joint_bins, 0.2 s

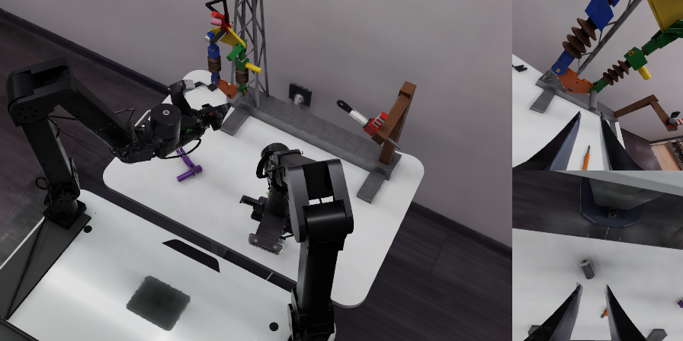R joints 40 97 51 -43 -4 -148, 197 -124 68, -6 7 -100, -14 99 7, 33. L joints -43 88 25 55 -28 -50, 346 93 211, 95 -25 -17, -5 -70 71, 28. Camera -399 -397 1233, 51 27 -82, 48 -88 0

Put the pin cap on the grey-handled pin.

130 127 128 128 137 102 99 128 128 128 128 128 128 81
